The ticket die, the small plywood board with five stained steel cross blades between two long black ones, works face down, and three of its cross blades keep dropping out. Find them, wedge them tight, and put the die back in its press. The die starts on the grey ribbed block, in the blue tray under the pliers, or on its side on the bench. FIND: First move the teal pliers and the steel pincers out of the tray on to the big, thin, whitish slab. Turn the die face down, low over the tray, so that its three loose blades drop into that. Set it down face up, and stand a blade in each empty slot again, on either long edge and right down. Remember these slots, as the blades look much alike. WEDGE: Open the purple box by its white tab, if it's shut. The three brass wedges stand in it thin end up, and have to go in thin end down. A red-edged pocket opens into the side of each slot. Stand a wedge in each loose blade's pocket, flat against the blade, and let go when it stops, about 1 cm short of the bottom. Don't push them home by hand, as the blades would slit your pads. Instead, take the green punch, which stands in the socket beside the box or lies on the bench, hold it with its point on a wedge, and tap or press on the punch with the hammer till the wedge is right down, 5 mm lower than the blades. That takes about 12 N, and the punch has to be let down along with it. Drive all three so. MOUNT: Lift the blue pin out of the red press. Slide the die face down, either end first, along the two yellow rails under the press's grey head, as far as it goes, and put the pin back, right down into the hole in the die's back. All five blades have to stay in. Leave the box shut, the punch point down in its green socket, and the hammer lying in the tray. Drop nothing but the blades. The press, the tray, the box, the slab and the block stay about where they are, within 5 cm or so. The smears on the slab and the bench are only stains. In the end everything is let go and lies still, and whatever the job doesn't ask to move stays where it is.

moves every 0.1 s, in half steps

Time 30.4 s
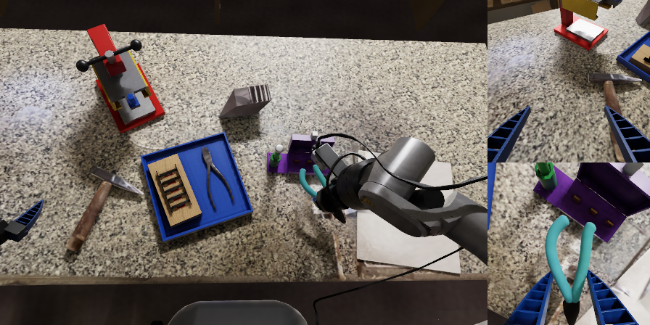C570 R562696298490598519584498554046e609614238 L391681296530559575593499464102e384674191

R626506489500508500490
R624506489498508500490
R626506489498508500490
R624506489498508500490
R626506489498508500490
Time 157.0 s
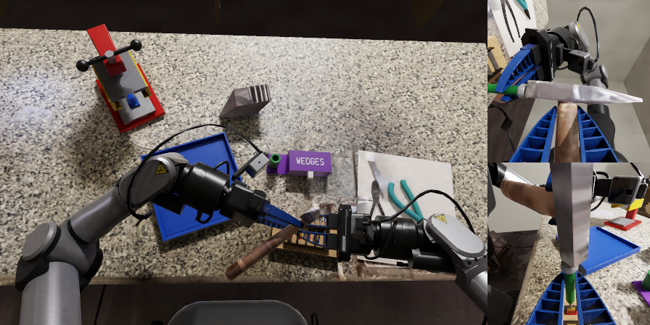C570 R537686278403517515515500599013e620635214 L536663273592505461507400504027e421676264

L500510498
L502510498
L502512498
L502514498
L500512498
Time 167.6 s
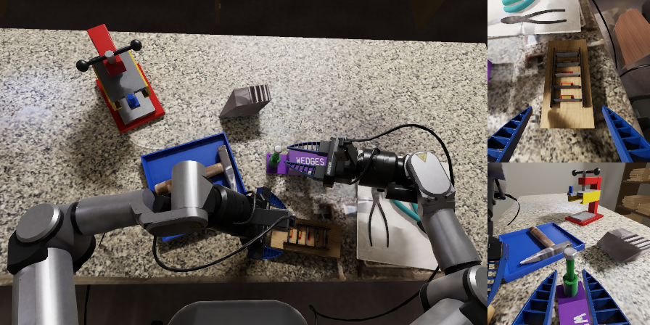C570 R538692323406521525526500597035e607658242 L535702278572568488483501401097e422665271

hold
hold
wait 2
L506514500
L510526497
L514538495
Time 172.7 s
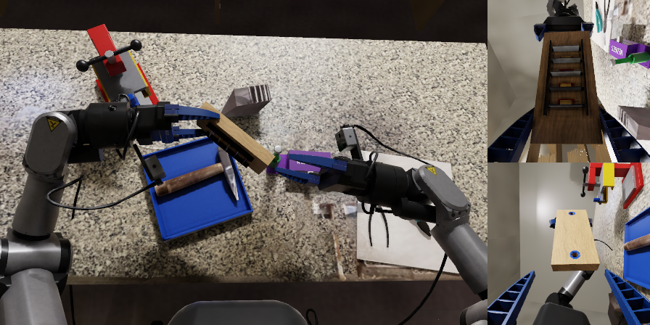C570 R528656304403489519490599510099e615646232 L496652325599510509489599510080e408671261

L500490500
L500494500
hold
hold
R480502505
R461504511498500502500
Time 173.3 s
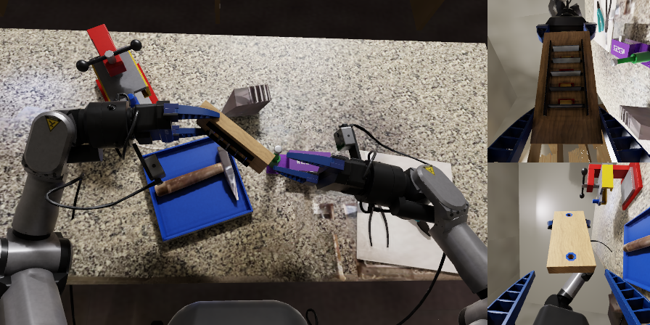C570 R526657305403489520490599509099e615647233 L496651325599510509489599510080e408671262

R443500510
R438496509
R450492506
R464492503
R480496501
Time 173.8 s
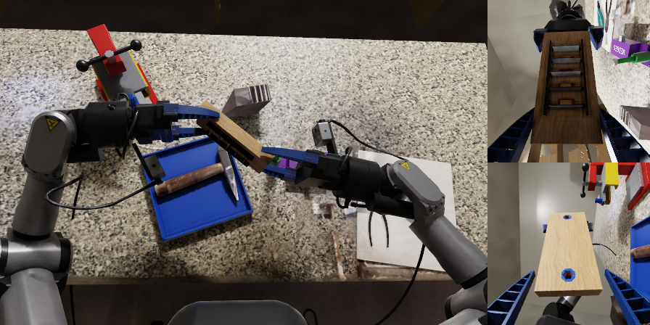C570 R515656308403488520490599509099e612650237 L496651325599510509490599510080e408671262

R492498499
hold
hold
R498500498502498500460
R498500498502498500460
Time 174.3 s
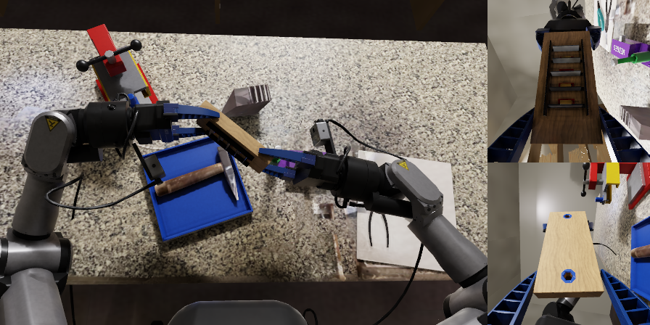C570 R514656307403488519489599509083e612650238 L496651325599510509489599510080e408671262

R498500500500500500460
R498500500500500500460
R498500500500500500460
R500500500500500500460
hold
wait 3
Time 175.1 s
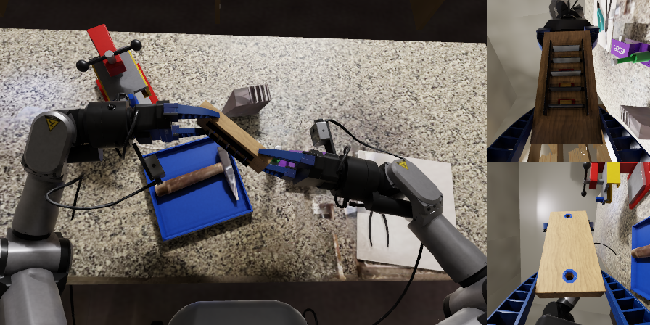C570 R514656307403488519489599509080e612650238 L495651325599510509489599510080e408671262

L500500498500500500516
L500500498500500500516
L500500500500500500515
L498508502
L498510502
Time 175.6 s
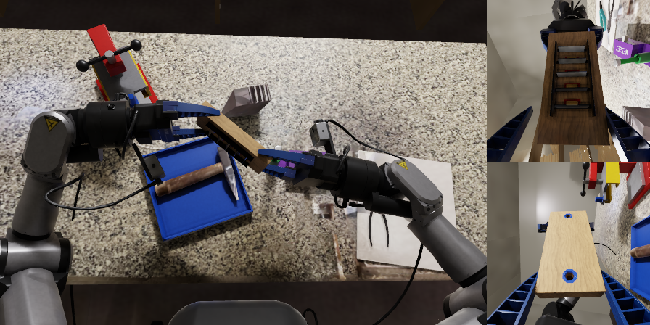C570 R514656307403488519490599509080e612650238 L496650325599508509491599510095e407671261

L498510502
L498510502
L480508501
L462506499
L436504503490496499500
L422506506482492497500
R483506509508506495490 L425516518464484495500
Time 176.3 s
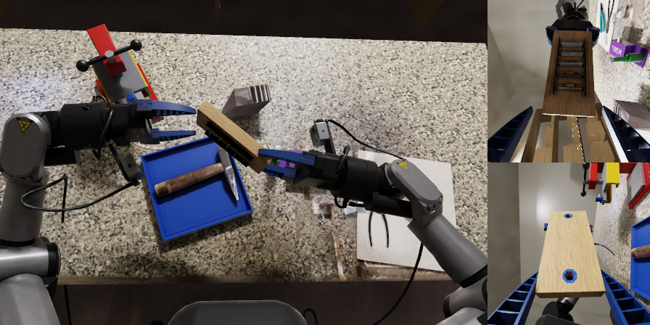C570 R514657308403489520490599510080e612651238 L483650325599507512492600500095e402670258

R467514518517512489490 L436524525449478492500
R440524524529520480490 L438530529445476490500
R420528534538528473490 L438528527445478490500
R410528533542530469490 L438528527445478490500
R406530531542528467490 L438530527445476490500
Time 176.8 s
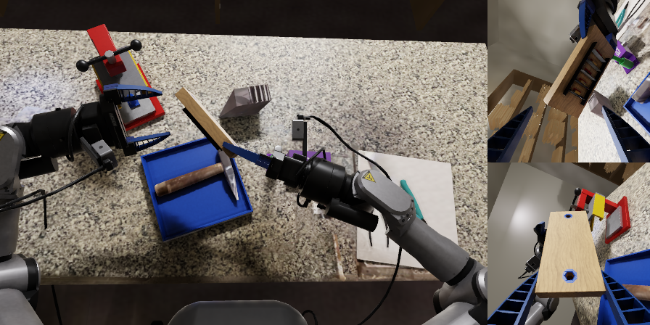C570 R498665318410502543520591538080e609652242 L468655332596507528508587451095e394669250

R407532521539526461490 L438532527443476490500
R411532511539524457490 L440532524443478490500
R417532494534518449490 L440530526445478490500
R423534486530516446490 L440530526445476492500
R430530477528512440490 L438530525445476492500
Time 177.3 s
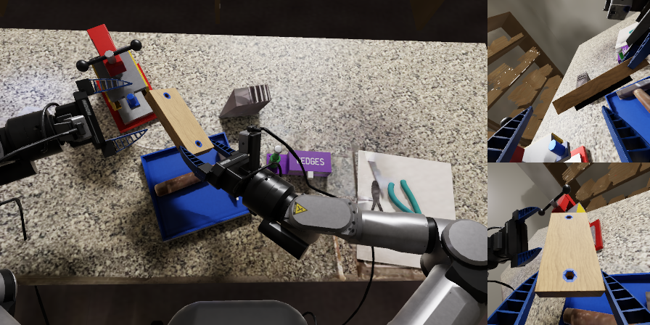C570 R480676322428523565564558550080e595641260 L453661339590515542529551419095e387664246

R433530467522510438490e382420589 L438532525445478490500
R439524466522508438490 L440532524445478490500
R441522466522508440490 L444526524449480492500
R450516474519508453490 L453520519460484495500
R457512481515506463490 L461518517466486497500
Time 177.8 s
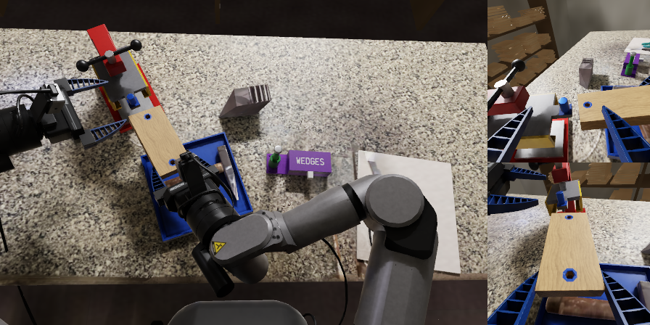C570 R468684315452544576587512548080e564628276 L439667344584527548547509412095e384657246

R473506492512504473490 L473514510476490498500e505494510
R479502493509502481490 L480512507486494499500e505500508
R490498501505502492490e474506502 L492504503494498498500
R494496502e492510501 L496504500
R500496506 L498504500
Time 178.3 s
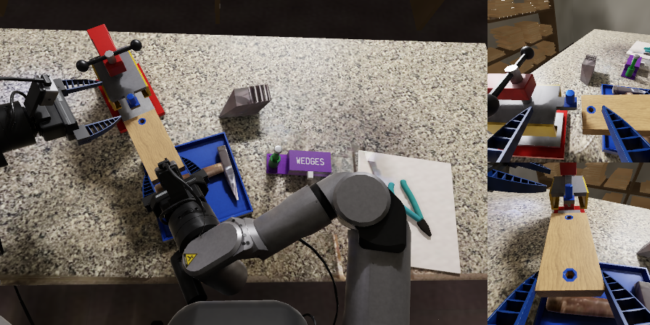C570 R465685313458546578588501547080e552628278 L436668346582530548550500414095e385655247

R500496504 L498506500
R498494504 L498506498
R500494504 L498506498
R500496504 L498506500
R500496504 L498504500
R500496504 L498504498
R500496504 L498506498
R500496504 L498506498
R500498504 L498506500
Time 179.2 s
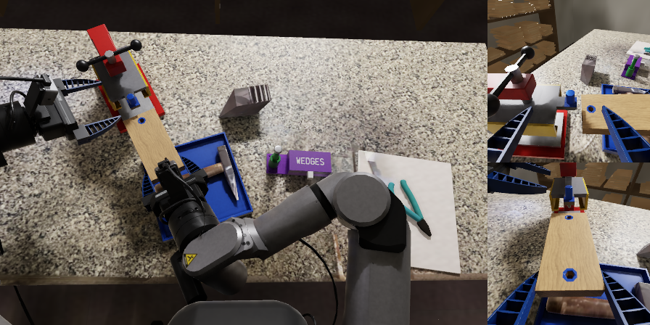C570 R465685313458546579588501547080e552628278 L436668346582530548551500414095e385655247

L498506500
L498504498
L498504498
L498506498
L498506500
L498506500
L498504500
L498504498
L498506498
L498506498
L498506498
L500506498
L500504500
L498504500
hold
L498504500
hold
L512510505500500500460
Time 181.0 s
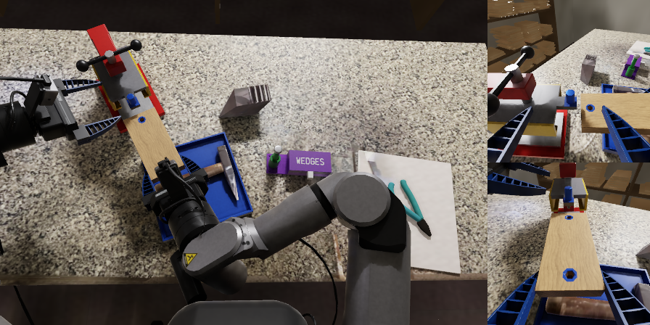C570 R465685314458545579589500546080e552628278 L437668346582530548551500414089e385656248

L527516508502498500460
L537520511502500500460
L537522513500500500467
L535520517500500500479
L533518518500500500491
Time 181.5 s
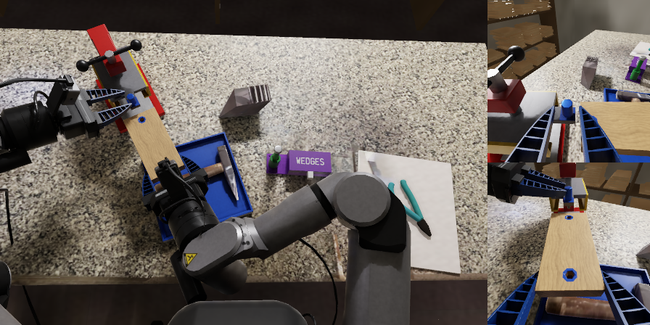C570 R465685314458545579589500546080e552628278 L445672349582528549551501414032e388659250

L525514514
L517512511
L509508507
L502506504
L498504502
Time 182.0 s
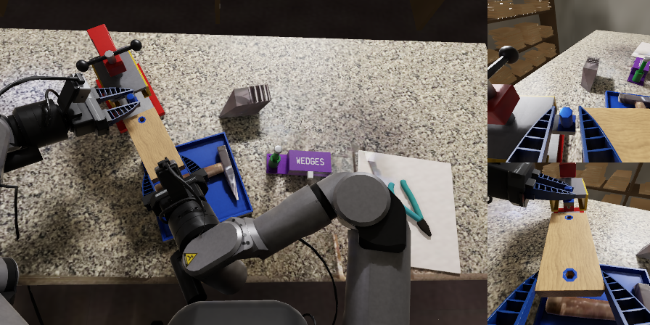C570 R465685314458545579589500546080e552628278 L448673351582528549551500414032e390660252

L498504500
hold
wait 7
L500500500500500500468
L500500500500500500468
L500500500500500500481
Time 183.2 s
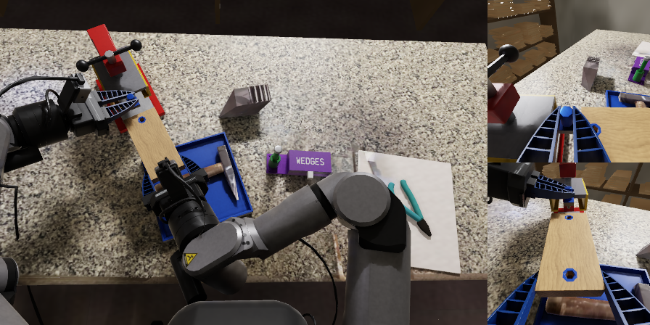C570 R465685314458545579589500546080e552628278 L448674351582529549551500414016e390660252

L500500500500500500485
L500500500500500500485
L500500500500500500485
L500488500
L500476500
R495502510504500500490 L496464498
R490506523508498501490 L492460495
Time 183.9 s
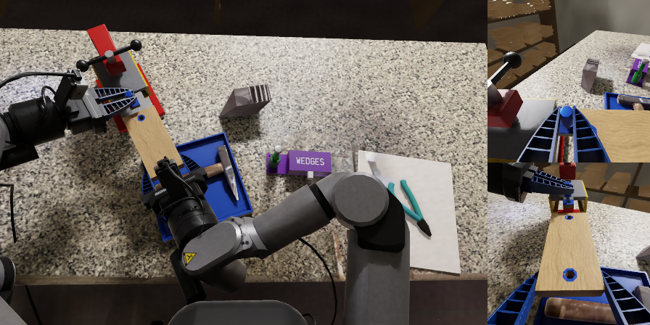C570 R464685315458543580588500547080e552628278 L448670351582529549551500414016e389658251

R484506531 L477464488
R482504533 L466470480
R484494529 L471484484
R486490523 L479490489
R491490511 L492492495
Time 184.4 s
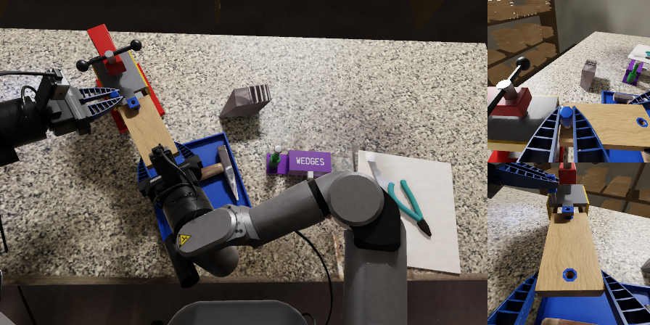C570 R461685322458542580588499547080e551629278 L442665348582529549551500414015e386655249

R494494502 L496494498
R496496498 L500496500
R496498498 L500496500
R496498498 L500496500
R498498498 L500496500
R498496498 L500494500
R498496498 L500494500
R498498498
R498498500
R498496500
R498496498
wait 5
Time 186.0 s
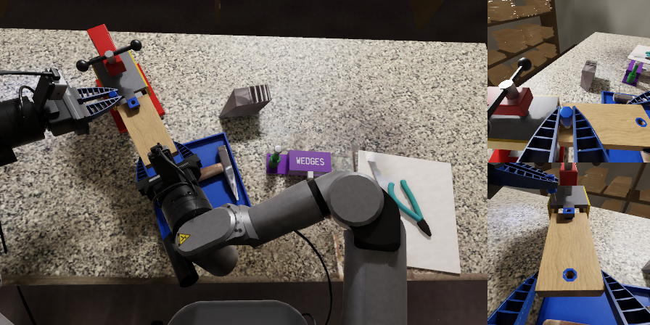C570 R461685322458542580588499547080e551629278 L442665347582529549551500414015e386655248

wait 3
R498500502
R496498504
R494496506
R494496506
R496498502
R496500502
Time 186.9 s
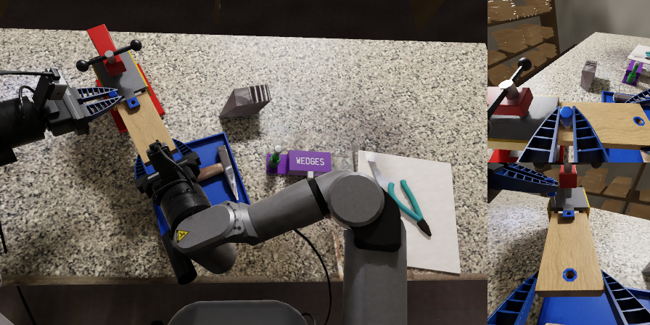C570 R460684323458542580588499547080e550628278 L442665347582529549551500414015e386655248

R494500504
R494500506500502500490
R494500506
R494500506
R496500504
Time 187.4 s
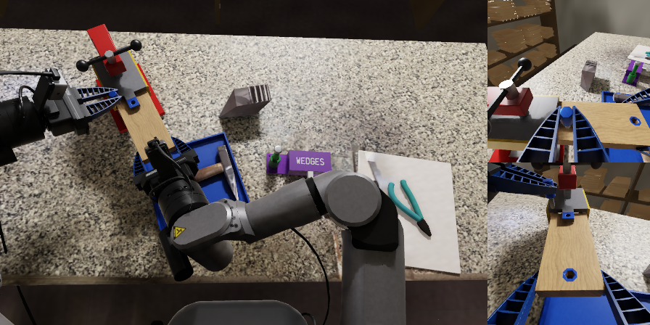C570 R459684325458542581589499546080e549628278 L442665347582529549551500414015e386655248

R496500502
R494500504
R494500506
R494500506
R496500506
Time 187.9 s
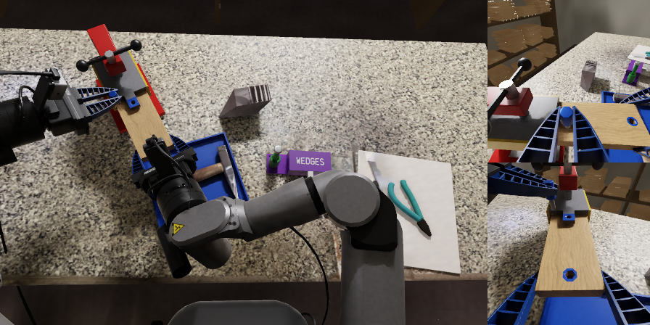C570 R459684326458542580589499546080e549628278 L442665347582529549551500414015e386655248

R496500504
R496502504
R496502506
R496502506
R496502506
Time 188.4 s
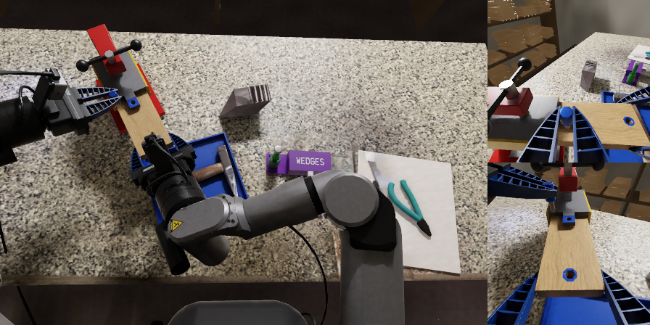C570 R458683327458542580589499546080e549628278 L442665347582529549551500414015e386655248

R496502504
hold
hold
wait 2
R493504513
R488506523
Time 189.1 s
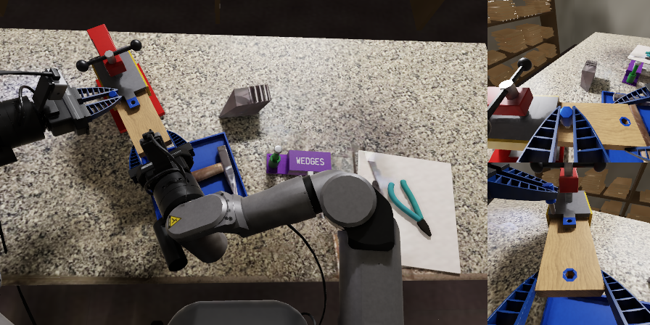C570 R457684329458542580589499546080e548629278 L442665347582529549551500414015e386655248

R486506529
R486506531
R485506535
R483504537
R481504540
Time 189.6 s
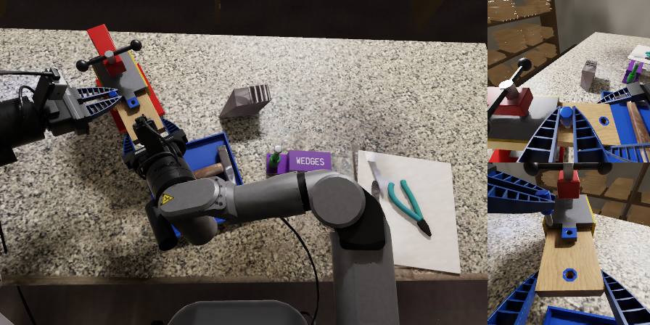C570 R452684338458542580589499546080e544630278 L442665347582529549551500414015e386655248

R481502540
R481502540
R481500540e482518499
R481500538e480518497
R481502538
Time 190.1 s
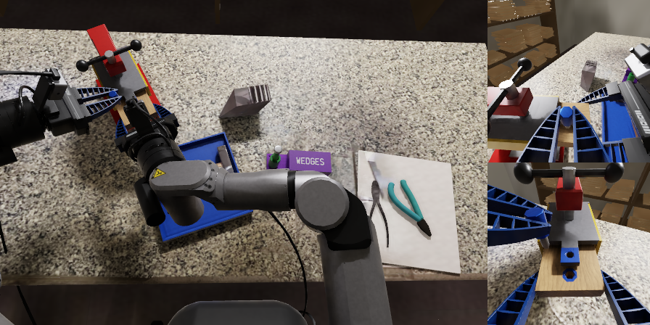C570 R447684348458542580589499546080e539633277 L442665347582529549551500414015e386655248

R484502531
R490502523
R493502515
R495502510
R496502506
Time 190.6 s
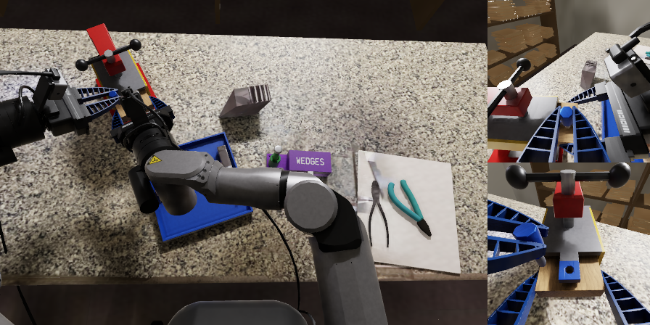C570 R445684352458542581589499546080e535634276 L442665347582529549551500414015e386655248

R498502504
hold
hold
hold
R500502500500498500514
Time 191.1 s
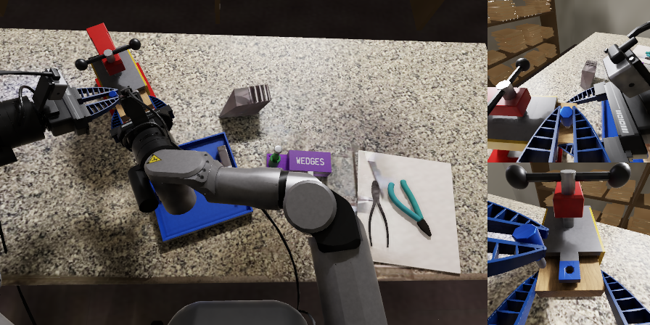C570 R444684353458542580589499546080e535634276 L442665347582529549551500414015e386655248

R500502500500498500511
R502502500500500500509
R504504500
R502504500
R502504500
R511504483
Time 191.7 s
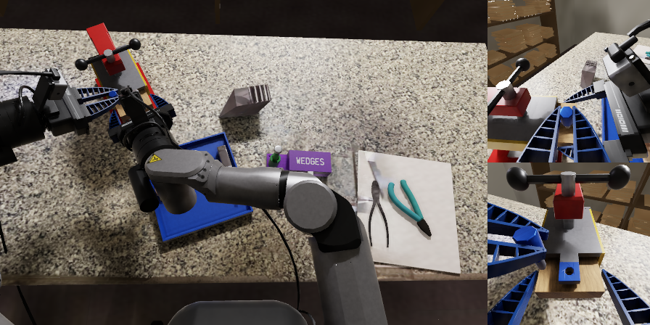C570 R445684352458542581589499546090e536633277 L442665347582529549551500414015e386655249

R519504464
R540502447 L508504505
R558500438 L519508513
R562498445 L527514516
R557498454 L527514518
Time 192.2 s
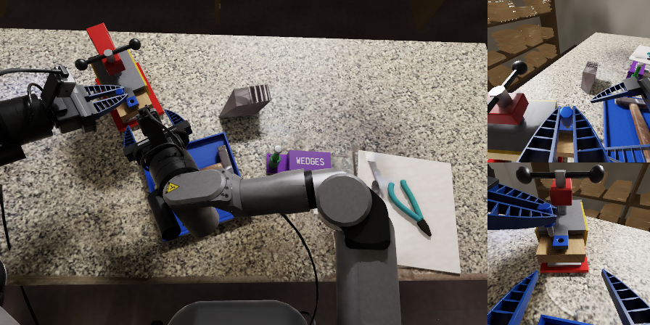C570 R456682340458541581589499546090e547630278 L445665350582528549551501414015e387656250

R542500469e546504501 L521512512
R528502478e532508500 L513510509
R515506489 L506506506
R508506495 L502504502
R504508498 L500504500
